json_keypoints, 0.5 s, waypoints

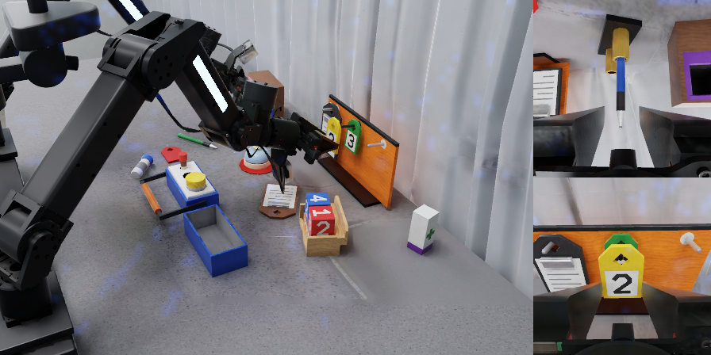R 592 -66 113, 94 -8 -33, -9 -100 -1, 43. L 578 196 115, 83 -25 -50, 29 96 0, 34. Camera 23 -833 611, 41 74 -53, 87 -49 0
{"right": {"points": [479.5, -56.2, 152.9, 595.1, -34.4, 113.2, 589.3, -97.5, 112.3]}, "left": {"points": [478.8, 226.1, 175.2, 586.1, 221.4, 115.4, 570.4, 170.0, 115.3]}}

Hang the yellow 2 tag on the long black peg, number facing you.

{"right": {"points": [491.3, -56.9, 150.1, 605.9, -39.5, 109.4, 601.5, -92.2, 108.7]}, "left": {"points": [478.8, 226.1, 175.2, 586.1, 221.4, 115.4, 570.5, 170.2, 115.4]}}
